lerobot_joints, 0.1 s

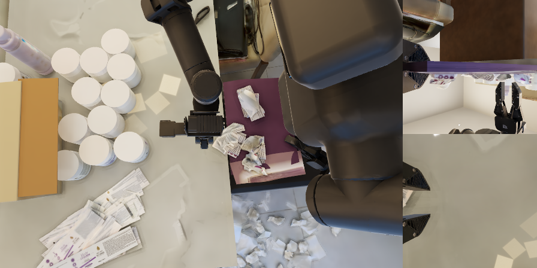R joints -73 -20 111 -121 -153 -23 -76, 229 31 48, -1 0 -100, -8 -100 0, 37. L joints 53 12 -25 -59 72 -14 -83, -88 60 -11, 78 -62 0, 0 0 100, 10. Camera 249 165 880, -1 -17 -99, -100 7 0
{"right_j1.pos": -72.5, "right_j2.pos": -19.9, "right_j3.pos": 110.6, "right_j4.pos": -121.0, "right_j5.pos": -153.1, "right_j6.pos": -23.0, "right_j7.pos": -75.9, "right_grip.pos": 34, "left_j1.pos": 52.9, "left_j2.pos": 12.2, "left_j3.pos": -25.5, "left_j4.pos": -59.5, "left_j5.pos": 72.3, "left_j6.pos": -14.1, "left_j7.pos": -83.1, "left_grip.pos": 9}

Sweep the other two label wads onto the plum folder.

{"right_j1.pos": -72.5, "right_j2.pos": -18.2, "right_j3.pos": 110.7, "right_j4.pos": -119.5, "right_j5.pos": -152.9, "right_j6.pos": -23.2, "right_j7.pos": -75.8, "right_grip.pos": 33, "left_j1.pos": 52.9, "left_j2.pos": 12.2, "left_j3.pos": -25.5, "left_j4.pos": -59.5, "left_j5.pos": 72.3, "left_j6.pos": -14.1, "left_j7.pos": -83.1, "left_grip.pos": 0}
